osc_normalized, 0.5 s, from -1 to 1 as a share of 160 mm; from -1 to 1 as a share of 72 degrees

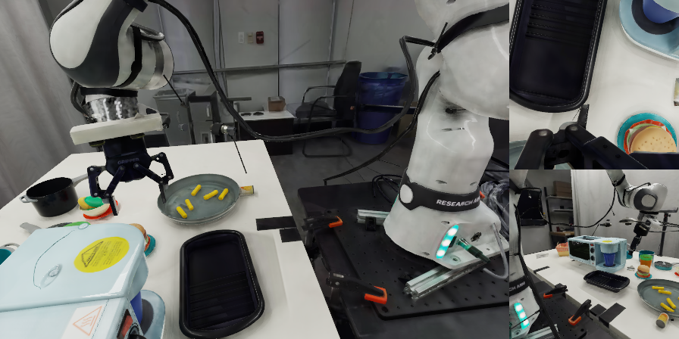R 582 -56 157, -11 32 -94, 94 34 0, 88. Camera 376 377 461, -6 -88 -47, -100 9 -4

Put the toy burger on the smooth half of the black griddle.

[0.239, -0.215, -0.076, -0.158, -0.149, 0.391, -1.00]
